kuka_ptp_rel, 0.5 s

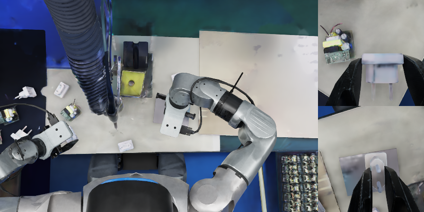R joints -64 -52 70 -3 0 -24 83, 192 -97 70, -33 9 -94, 30 95 -1, 13. L joints 21 110 -34 -28 -50 -12 -11, 146 187 43, 29 -51 -81, -85 -52 2, 42. Camera 142 -4 857, 10 -8 -99, -1 -100 8

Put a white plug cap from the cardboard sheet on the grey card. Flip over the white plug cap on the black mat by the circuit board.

R: PTP_REL {A1 -6.90, A2 5.83, A3 7.93, A4 3.75, A5 1.73, A6 0.34, A7 -3.84}
R: GRIP(0.0)
L: PTP_REL {A1 -16.28, A2 -12.20, A3 7.16, A4 -8.57, A5 16.02, A6 31.78, A7 -20.69}
L: GRIP(0.0)
